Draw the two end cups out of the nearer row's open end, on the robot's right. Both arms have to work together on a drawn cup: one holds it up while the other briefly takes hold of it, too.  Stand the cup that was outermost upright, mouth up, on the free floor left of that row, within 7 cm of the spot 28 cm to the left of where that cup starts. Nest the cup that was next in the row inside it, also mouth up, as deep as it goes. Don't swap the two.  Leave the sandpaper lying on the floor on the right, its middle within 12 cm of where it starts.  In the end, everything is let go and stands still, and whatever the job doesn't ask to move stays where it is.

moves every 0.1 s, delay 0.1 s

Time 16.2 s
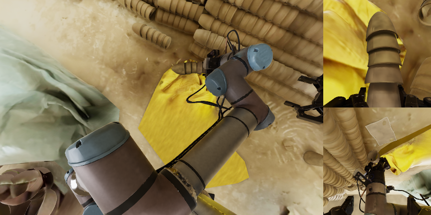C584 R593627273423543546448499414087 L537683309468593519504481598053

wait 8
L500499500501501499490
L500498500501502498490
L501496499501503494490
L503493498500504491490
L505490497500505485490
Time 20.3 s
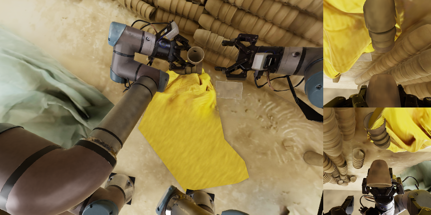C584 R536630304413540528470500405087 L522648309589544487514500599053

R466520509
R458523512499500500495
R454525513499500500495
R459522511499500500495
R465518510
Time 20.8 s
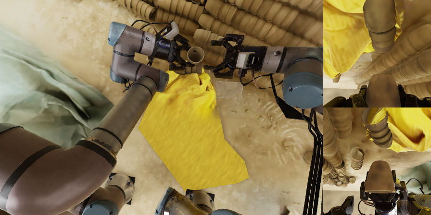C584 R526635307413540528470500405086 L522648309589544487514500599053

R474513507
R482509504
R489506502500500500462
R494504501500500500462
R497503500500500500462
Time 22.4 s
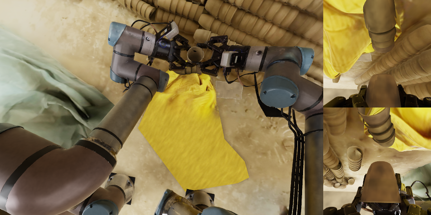C584 R519639310413541528470500405065 L522648309589544488514500599053

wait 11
R499501499500500500523
R499501499500500500523
R499501499500500500523
R499501499500500500523
R500500499500500500519
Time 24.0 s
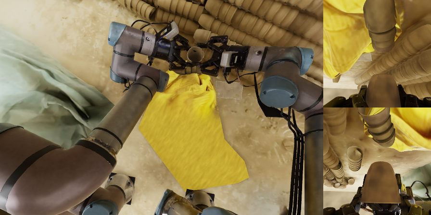C584 R518639310413541528470500405076 L522648309589544487514500599053

hold
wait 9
R506498498
R511495496
R526488491 L491504501
R540481488 L483507503
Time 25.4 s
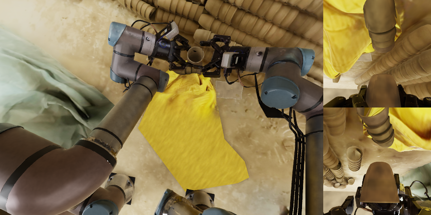C584 R520639309413540528470500405087 L522648309589544487514500599053

R557477480500501500500 L461517508
R569475473500503500500 L441526513
R581476464499505499500 L424535517
R590477456499508499500 L411542519
R596479451499509499500 L404545520
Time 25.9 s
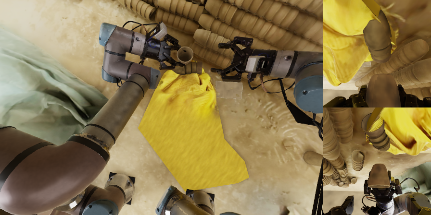C584 R537633303414541530468500405087 L510653312589544487514500599053

R599480447499510498500 L401546521
R601481445499511498500 L400546521
R602481444500511498500 L400547521
R600482445500511498500 L413546518
R598483446500511498500 L426546515
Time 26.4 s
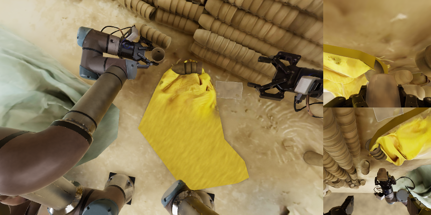C584 R566627287418542538458499409087 L481666318589544487514500599053

R582486455500509499500 L448542510
R566488463499507499500 L467538506
R544492475499505499500 L481529503
R527496485 L490521502
R515498492 L495514501
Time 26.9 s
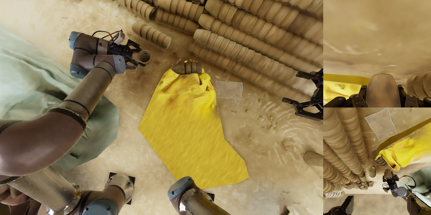C584 R589623275422544545450500414087 L466677321589544487514500599053

R508500497 L497509501
R504500499 L498505500
R502501500 L498504500
L499503500
L499502500
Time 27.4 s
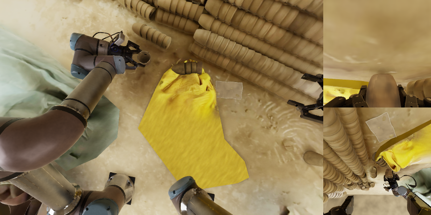C584 R592623273423544546449500414087 L465680322589544487514500599053

L499502500
L499502500
L499502500
L499502500
L499502500
L499502500
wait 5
L500499500500500500530
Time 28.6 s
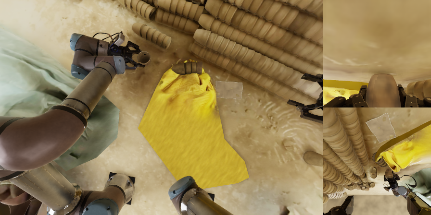C584 R592623273423544546449499414087 L465680322589544487514500599053

L500499500500500500530
L500499500500500500530
L500499500500500500530
L500499500500500500529
L500499500500500500514
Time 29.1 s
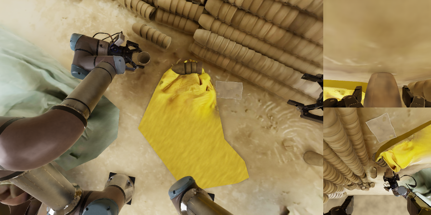C584 R592623273423544546449499414087 L465680322589544487514500599076

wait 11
L500493500500499501500
L499485500500499503500
L501466500501499507500
L503450499501499511500
L521445496502499520500
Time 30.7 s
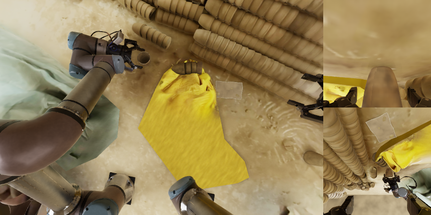C584 R592623273423544546449499414087 L465676322588546488513500599083

L537445493502498527500
L561454489503498535500
L579462486504497541500
L592472484505496545489
L599479483506496546489
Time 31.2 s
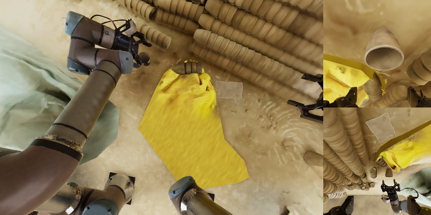C584 R592623273423544546449499414087 L477662320571570490512502599083

L603492483507496546489
L604501483507496546490
L605510482507496545493
L606517481506497545500
L604522481506497544500
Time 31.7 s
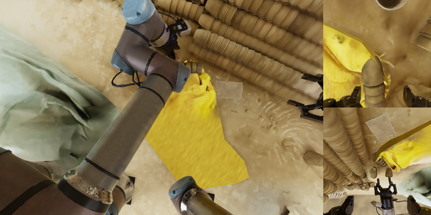C584 R592623273423544546449499414087 L508660315530595497508501600072

L602525481505497543500
L586521484505498536500
L570518486504499529500
L547513490503499519500
L529509493502500512500
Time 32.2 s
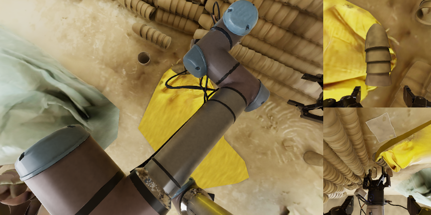C584 R592623273423544546449499414087 L535665310490600502505498600072

L516506496501500507500
L508505497500500504500
L504504498
L502503498
L501503499
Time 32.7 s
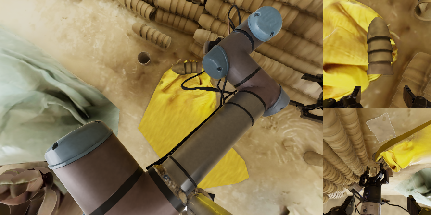C584 R592623273423544546449499414087 L541666309483598503505497600072

L501503499
L501503499
L501504499
L501504499
L501503499
L500503499
L500502499
